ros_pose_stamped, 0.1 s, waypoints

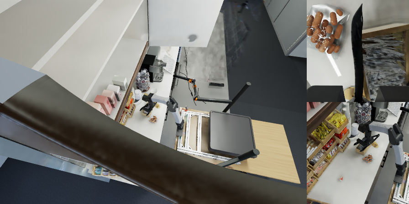R 346 -155 289, -3 1 -100, 94 -34 -3, 11. Camera 156 680 1719, 12 -53 -84, -98 -22 0
pose: {position: {x: 0.3458, y: -0.1552, z: 0.2888}, orientation: {x: -0.819, y: -0.574, z: 0.009, w: 0.010}}
gripper: {position: 0.0107}

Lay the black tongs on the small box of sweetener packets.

pose: {position: {x: 0.3627, y: -0.1516, z: 0.2785}, orientation: {x: -0.828, y: -0.561, z: 0.005, w: 0.005}}
gripper: {position: 0.0000}
